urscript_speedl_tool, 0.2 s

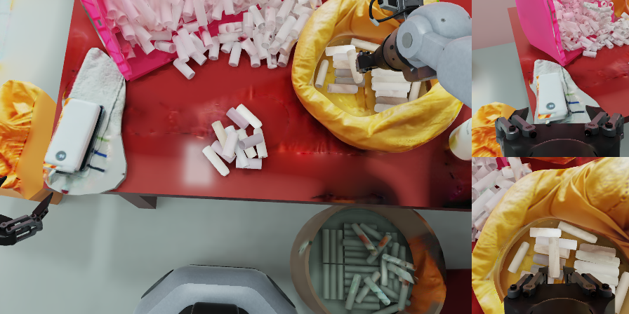R 272 834 423, -5 95 32, 99 -1 16, 24. L -373 761 149, 25 57 78, 95 3 -32, 90. Camera 907, 0 97 26, 100 0 0

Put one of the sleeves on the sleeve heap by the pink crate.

speedl(in_tool([-0.010, -0.130, -0.135, -0.11, 0.03, 0.38]), a=5) # right
rq_move(167) # right
speedl(in_tool([0.000, 0.000, 0.000, 0.00, 0.00, 0.00]), a=5) # left
rq_move(0) # left
